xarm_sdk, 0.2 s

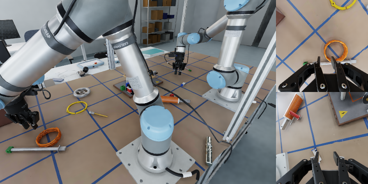R 385 -282 82, -22 27 -94, 94 -21 -28, 48. L 441 760 101, 4 -4 -100, -66 -75 0, 38. Camera -235 641 579, 66 -52 -54, -63 -78 -1
right.set_servo_cartesian([384.7, -282.1, 82.0, -163.2, -11.9, 74.0])
right.set_gripper_position(463)
left.set_servo_cartesian([440.7, 759.6, 101.0, -179.9, -3.3, -41.4])
left.set_gripper_position(367)

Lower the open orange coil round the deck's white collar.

right.set_servo_cartesian([363.5, -314.0, 75.5, -165.0, -21.9, 84.5])
right.set_gripper_position(457)
left.set_gripper_position(370)
